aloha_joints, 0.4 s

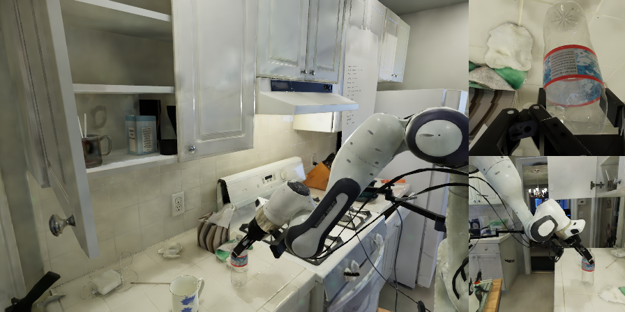R joints -3 4 -7 -145 -18 186 16, 596 -66 141, 59 -6 -81, 11 99 0, 60. Camera 251 659 667, 44 -87 -22, -89 -45 0
[-0.058, 0.064, -0.114, -2.527, -0.317, 3.250, 0.281, 0.68]

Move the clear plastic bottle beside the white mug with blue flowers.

[-0.065, 0.024, -0.098, -2.526, -0.286, 3.209, 0.257, 0.45]
